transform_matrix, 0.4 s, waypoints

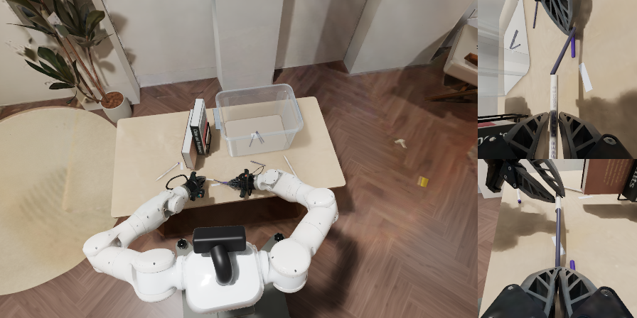R 458 -21 30, 19 84 -50, 98 -22 1, 4. L 478 105 63, 63 -48 -61, -63 14 -76, 9. Camera -114 -45 1360, 47 -2 -88, -6 -100 0
right matrix: 0.104 0.976 0.191 0.458 0.489 -0.218 0.845 -0.021 0.866 0.005 -0.500 0.030; gripper: 0.004
left matrix: -0.448 -0.630 0.634 0.478 -0.868 0.138 -0.477 0.105 0.213 -0.764 -0.609 0.063; gripper: 0.009

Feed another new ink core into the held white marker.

right matrix: 0.113 0.976 0.185 0.457 0.521 -0.217 0.826 -0.019 0.846 0.003 -0.533 0.030; gripper: 0.000
left matrix: -0.450 -0.630 0.634 0.477 -0.867 0.137 -0.479 0.104 0.215 -0.765 -0.607 0.064; gripper: 0.000
